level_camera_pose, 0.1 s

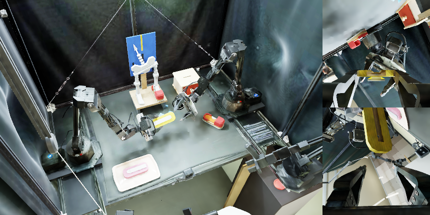R 88 977 865, -59 2 -81, 54 76 -37, 60. L -16 1038 867, 86 13 49, -38 -49 78, 52. Camera 1153, 0 73 68, 100 0 0
R522744466441502419554576463060 L496760467586513549462451578052

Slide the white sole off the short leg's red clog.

R523746461441520422557579477059 L491766472586527544468462587038
